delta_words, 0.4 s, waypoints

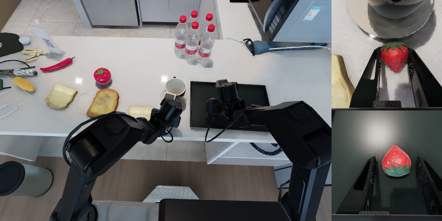R 215 670 378, -10 75 66, 99 0 15, 50. L 15 674 329, 22 70 68, 95 1 -32, 32. Camera 693, 0 89 45, 100 0 0

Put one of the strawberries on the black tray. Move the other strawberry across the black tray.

R right 3 up 35 near 9 tipaway 0 L right 14 up 41 near 23 tipaway 1 cw 5 close 4
